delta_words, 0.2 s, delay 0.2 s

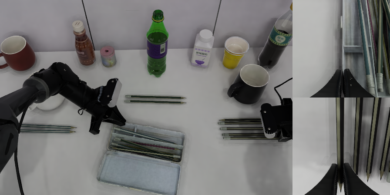R 357 681 315, 1 100 -2, 1 2 100, 6. L -81 684 367, 65 75 -15, -20 -2 -98, 2. Camera 713, -1 84 55, 100 1 0

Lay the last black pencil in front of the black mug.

R left 1 down 15 away 2 tipaway 0 close 6 L right 0 close 2
